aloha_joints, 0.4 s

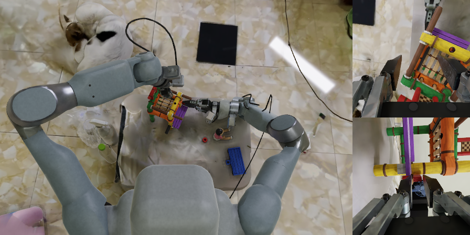R joints 6 57 -100 52 -40 34 72, 526 -53 70, 15 99 0, 0 -1 100, 19. L joints -59 -63 96 -95 -69 40 33, 523 5 223, 22 -26 -94, -97 -3 -22, 55. Camera -4 -2 1285, 35 -1 -94, -1 -100 0
[-1.028, -1.108, 1.674, -1.663, -1.208, 0.691, 0.575, 0.54, 0.111, 0.997, -1.747, 0.906, -0.702, 0.601, 1.261, 0.18]

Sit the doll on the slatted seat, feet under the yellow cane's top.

[-1.028, -1.108, 1.674, -1.663, -1.208, 0.691, 0.575, 0.55, 0.111, 0.992, -1.749, 0.904, -0.710, 0.604, 1.271, 0.16]
